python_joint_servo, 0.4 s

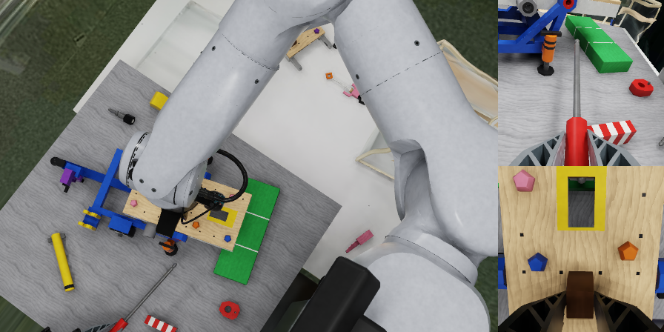R joints 12 -63 -38 -111 -15 -20 53, 309 -60 256, 0 1 -100, -26 96 1, 16. L joints 34 -32 13 -68 -58 -25 -70, 289 182 199, -23 -86 -46, -96 12 25, 15. Camera 124 22 1240, 13 -19 -97, -83 -56 0
right.servo_j([0.210, -1.102, -0.664, -1.944, -0.266, -0.346, 0.923])
right.gripper.move(0.016)
left.servo_j([0.595, -0.566, 0.223, -1.182, -1.010, -0.440, -1.227])
left.gripper.move(0.015)

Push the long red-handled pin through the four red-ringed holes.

right.gripper.move(0.000)
left.servo_j([0.631, -0.423, 0.249, -1.407, -1.245, -0.088, -1.152])
left.gripper.move(0.000)
